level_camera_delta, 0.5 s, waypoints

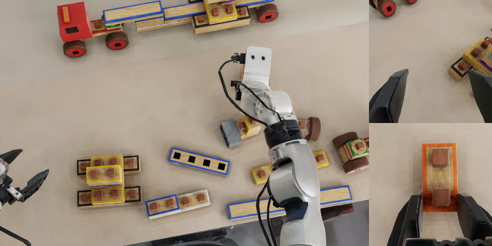R 142 908 384, 5 87 49, 99 1 -11, 31. L -285 809 190, 49 51 71, 82 0 -57, 61. Camera 929, 0 95 32, 100 0 0

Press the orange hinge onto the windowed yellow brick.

R501480500500500500469 L500500500500500500501
